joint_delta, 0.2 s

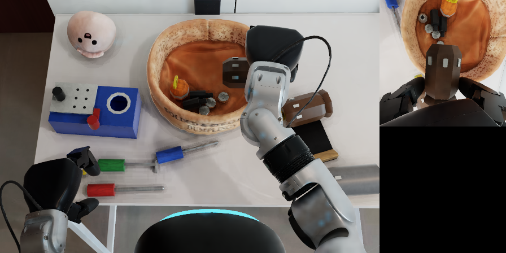R joints -54 -11 34 31 -63 45 30, 426 -76 115, 11 9 -99, 99 8 11, 48, tips -17 55 129, -18 112 126, -50 44 58. L joints 18 39 -9 -25 38 21 -1, 240 196 51, 20 -39 -90, 97 -2 23, 35, tips 10 61 124, 12 105 131, 46 41 54. Camera 1 3 849, 40 4 -92, 3 -100 -3

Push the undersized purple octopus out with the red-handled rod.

R500500500500500500500452t500501500i500501500m500500500 L501500499502502499503498t500501500i500499500
